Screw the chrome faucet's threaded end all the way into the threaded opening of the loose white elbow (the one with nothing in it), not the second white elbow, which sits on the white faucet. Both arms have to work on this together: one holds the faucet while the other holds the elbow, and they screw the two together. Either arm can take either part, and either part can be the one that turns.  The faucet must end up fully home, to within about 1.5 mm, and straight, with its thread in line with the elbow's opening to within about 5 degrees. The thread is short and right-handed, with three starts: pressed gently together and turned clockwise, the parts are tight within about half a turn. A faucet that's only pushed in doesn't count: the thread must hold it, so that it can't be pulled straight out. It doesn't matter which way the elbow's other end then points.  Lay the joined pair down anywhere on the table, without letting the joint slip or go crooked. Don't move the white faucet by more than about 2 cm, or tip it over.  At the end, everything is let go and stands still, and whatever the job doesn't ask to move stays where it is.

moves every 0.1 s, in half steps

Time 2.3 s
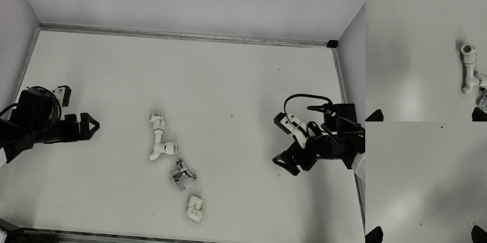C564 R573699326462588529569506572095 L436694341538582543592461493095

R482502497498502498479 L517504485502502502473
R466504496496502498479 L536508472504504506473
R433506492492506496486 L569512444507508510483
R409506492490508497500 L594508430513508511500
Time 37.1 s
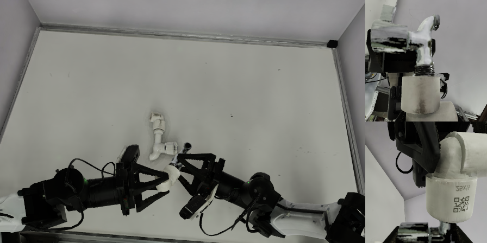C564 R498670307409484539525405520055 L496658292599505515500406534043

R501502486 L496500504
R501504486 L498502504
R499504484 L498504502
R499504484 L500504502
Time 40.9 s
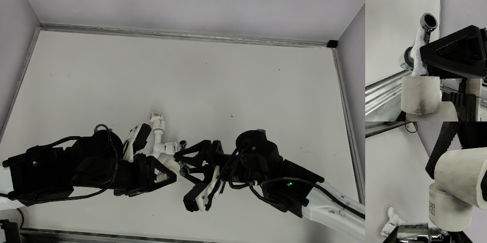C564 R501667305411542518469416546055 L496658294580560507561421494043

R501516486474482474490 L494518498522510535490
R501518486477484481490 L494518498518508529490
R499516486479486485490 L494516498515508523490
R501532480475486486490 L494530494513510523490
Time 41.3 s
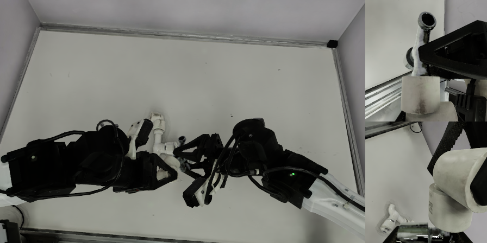C564 R501664306413546516465418545055 L497655295576564509565424491043

R501542478475488486490 L493540490511510523490
R501546476473488486490 L493544490511512521490
R500548474473488486490 L493546490511512521490
R500548474473488486490 L493546488511512521490
R500548474473488486490 L493546488511512521490
R500548474473488486490 L493546488511512521490
R500548474473488486490 L493546488511512523490
R500548474473488486490 L493546488511512521490
R500548474473488486490 L493546488511512521490
R501530484483492491490 L496528494507508514490
R500514494494496496490 L500512498502502506490
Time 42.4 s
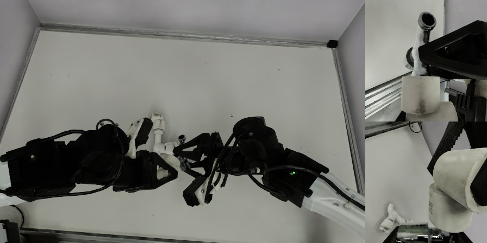C564 R501663306413546516464418544055 L497655295576564510565425491043

R500514494494496496490 L500512498502502506526
R500516492492496496490 L500514498502504506526
R500516492492496496490 L500514496502504506524
R502516500492500496490 L500508492502504504500
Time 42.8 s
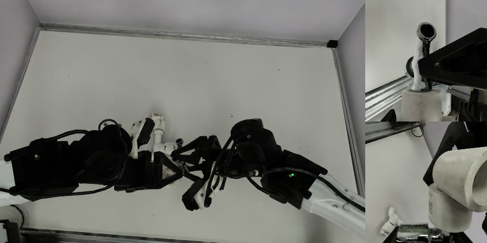C564 R500663304412546513463418543055 L497656295575565510566426490068

R507514510494502496490 L497504490
R509516511494502494490 L497504490
R507516510494502494490 L497504490
R507514512492504496490 L489496491
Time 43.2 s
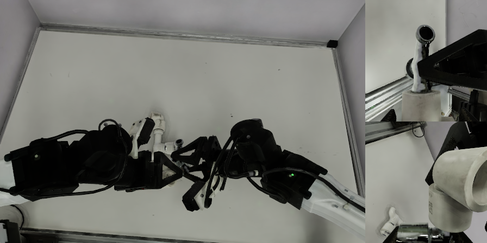C564 R500664304413547513462418543055 L497656296575565510566426489068

R507512512492504496490 L483490491
R507512512494504496490 L462472496
R507512512494504496490 L442452500
R513522517489504491490 L424432503
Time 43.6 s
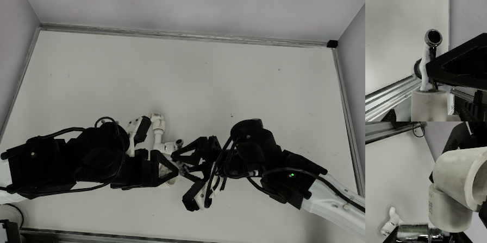C564 R500664304413547513462418543055 L494655297573567512568428489068

R519534523485506485490 L416414501
R529568520472510466490 L415412493498506498500
R535596520459514448490 L415422489496508500500
R543626513450518435490 L431446484494508502500
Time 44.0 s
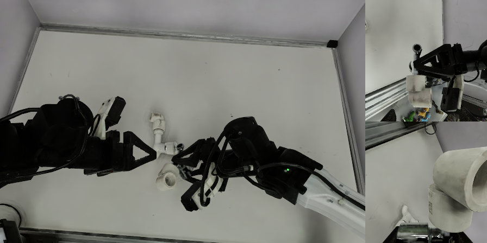C564 R501670303419559508453428551055 L484642301575565515566426489068

R553648509447520427490 L443464479492508504500
R560664496445522423490 L460482472492508504500
R564666490445522423490 L474486474492508502500
R561666486447524425490 L483488477494508500500
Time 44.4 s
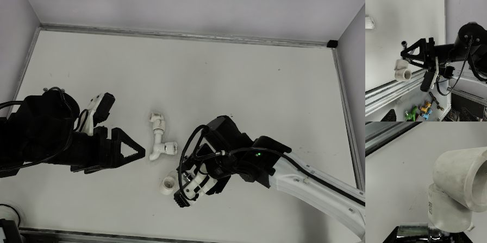C564 R506691303442582497438459566055 L479641301573567513568427489068

R559664478450522429490 L485486479496506498500
R553652479458520440490 L487484481496506498500
R549638481467518452490 L487482483496504496500
R543612487478516465490 L487482483496504496500
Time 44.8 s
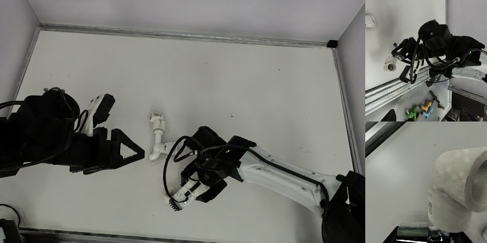C564 R509712300463592485434485574055 L479641300573567512568428489068

R539598490485512477490 L487482483496504496500
R537580490487510481490 L487482483496504496500
R534568494487510485490 L487482483496504496500
R530550496489510485490 L487482483496504496500
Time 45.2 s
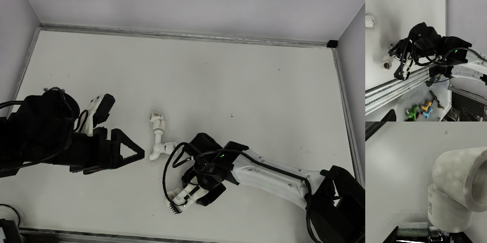C564 R510720300465592485434488574055 L479641300573567512568428489068

R532538496489510485490 L487482483496504496500
R534534492487510485490 L489482485
R537534490487510483490 L491486489
R537534490485510483490 L496492492
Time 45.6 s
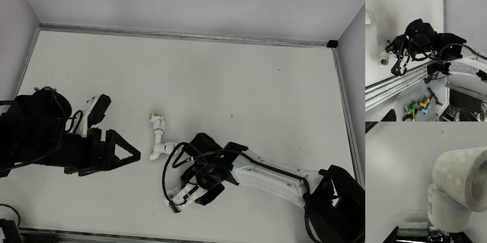C564 R509720300464592486435486575055 L478639299575566510567426489068

R539534488485510483490
R537534488485508483490
R537534488485508483490
R537532488485508483490
R537532488485508483490
R539532488485508483490
R537532488485508483490
R537532488485508483490
R539532488485508483490
R537532488485508483490
R537532488485508483490
R537532488485508483490
R537532488485508483490
R537532488485508483490
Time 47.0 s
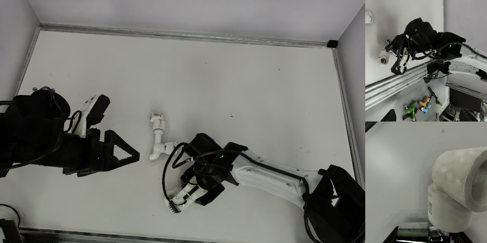C564 R509721300465592485435487575055 L477639298575566509567426489068

R537530488485508483490
R533522488487508485490
R524512493491506491490
R518506499496504494490
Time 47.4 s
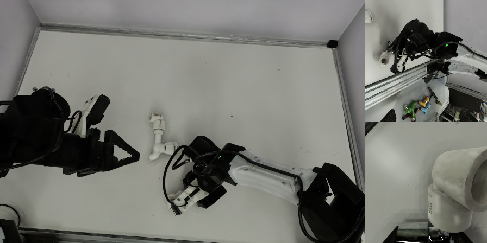C564 R512724298469593482435493576055 L477639298575566509567426489068

R516506499496504494490
R516506499496504494490
R516506501496504494520
R516506501498504494520
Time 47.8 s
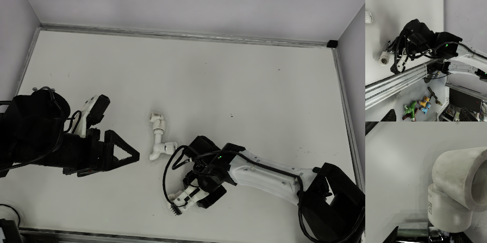C564 R512724298469593482436493576063 L477639298575566509567426489068

R516506501498504494519
R516506501498504494500
R514506501498504494500
R514506501498504494500
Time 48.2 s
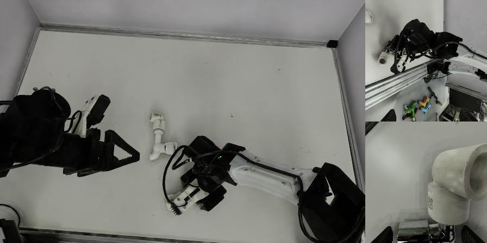C564 R512724298469593482436494576073 L477639298575566509567426489068

R514504501498502496500
R514494501
R512484503498500498500
R516452505
R521422511
R517392515
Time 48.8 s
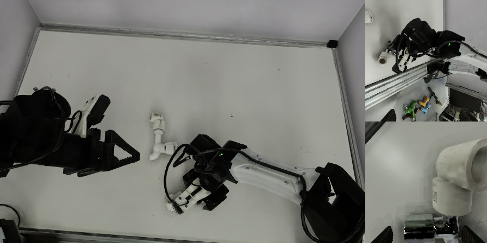C564 R513720298471594480437496577073 L477639298575566509567426489068

R513372515
R515388509
R520412499
R522448495
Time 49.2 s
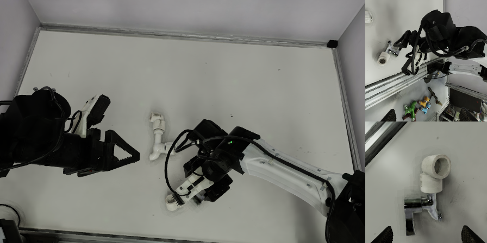C564 R513706301468593483437493577073 L477639298575566509567426489068

R520468493
R514476497
R508476502
R504476504
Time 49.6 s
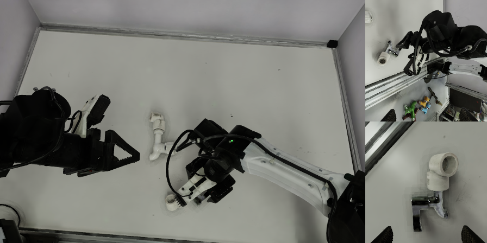C564 R515705300471594480437497577073 L477639298575566509567426489068

R502474506
R502476506
R502474506
R502476506
R502476506
R502476506
R502474506
R502476506
R500476506
R500480504
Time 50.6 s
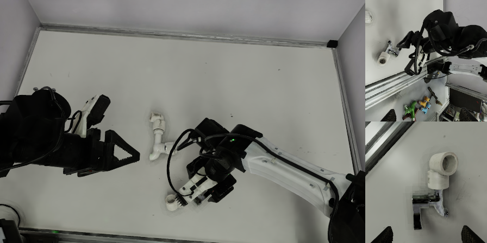C564 R515705300471594480436496577073 L477639298575566509567426489068

R500480504
R500482504
R500480504
R498480504
R498480504
R498480504
R500482504
R500482504
R500484504
R500486502
R500488502
R498488502
R498488502
R498488502
R500488502
R500488502
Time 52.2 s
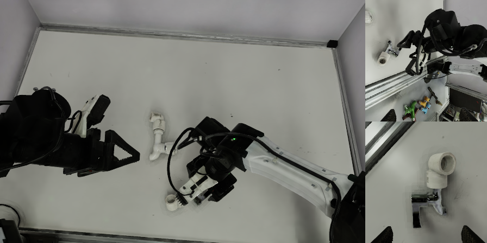C564 R515704300470594481436496577073 L477639298575566509567426489068

R500490502
R500490500
R500492500
R498492500
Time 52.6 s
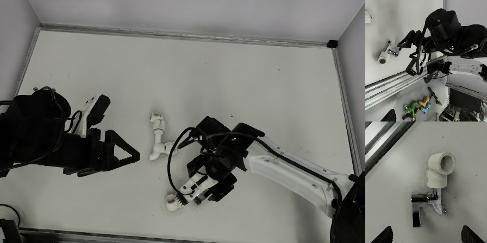C564 R516703300470594481436495577073 L477639298575566509567426489068

R500492500
R500492500
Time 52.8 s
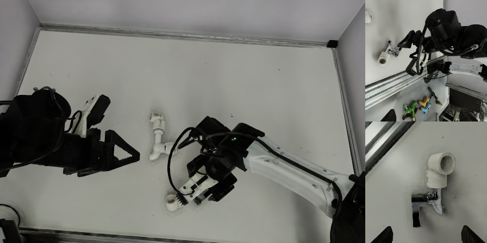C564 R516703300470594481436495577073 L477639298575566509567426489068

done
